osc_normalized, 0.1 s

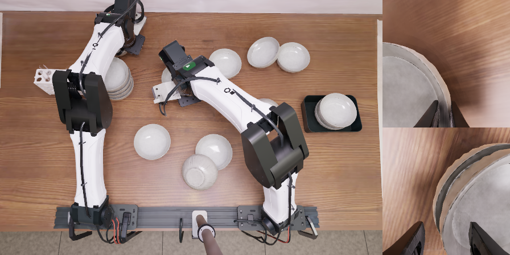R 386 15 75, 27 9 -96, 91 30 29, 38. L 582 216 47, 41 16 -90, -29 -91 -29, 10. Camera 59 -4 785, 28 -1 -96, 1 -100 1

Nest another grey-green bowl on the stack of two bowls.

[-0.009, -0.019, 0.069, 0.022, 0.016, -0.055, 0.21, -0.005, -0.001, 0.060, 0.000, 0.005, 0.000, 1.00]
